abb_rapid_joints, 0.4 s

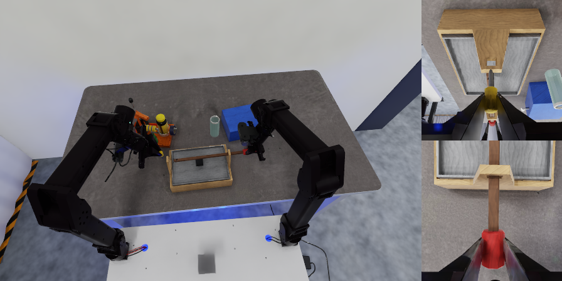R joints 11 97 81 -70 -17 -82, 307 -191 129, -3 30 -95, 100 6 -1, 22. L joints -11 91 81 -69 34 -108, 291 143 187, 3 -58 -82, 100 5 0, 12. Camera -127 -16 881, 55 -4 -83, -8 -100 -1
T_ROB_R: MoveAbsJ [11.3,97.4,81.1,-70.0,-16.8,-81.6], vmax, fine, tool0;
T_ROB_R: g_MoveTo 21.5;
T_ROB_L: MoveAbsJ [-11.5,90.8,80.6,-68.9,33.6,-107.7], vmax, fine, tool0;
T_ROB_L: g_MoveTo 12.5;

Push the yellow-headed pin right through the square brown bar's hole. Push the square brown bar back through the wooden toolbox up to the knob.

T_ROB_R: MoveAbsJ [11.7,97.6,81.0,-69.1,-17.0,-81.1], vmax, fine, tool0;
T_ROB_R: g_MoveTo 0.0;
T_ROB_L: g_MoveTo 0.0;
